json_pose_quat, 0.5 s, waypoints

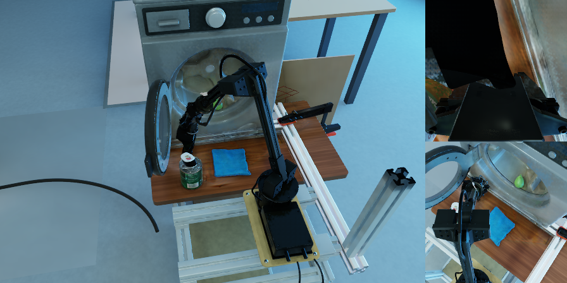R 249 201 37, 7 16 -98, 94 -34 1, 39. Camera -459 236 806, 69 -11 -72, -16 -99 0
{"arm": {"position": [0.249, 0.201, 0.037], "rotation": [0.046, -0.815, -0.573, -0.074], "gripper": 0.039}}

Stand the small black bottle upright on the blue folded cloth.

{"arm": {"position": [0.248, 0.205, 0.030], "rotation": [0.047, -0.810, -0.580, -0.073], "gripper": 0.000}}
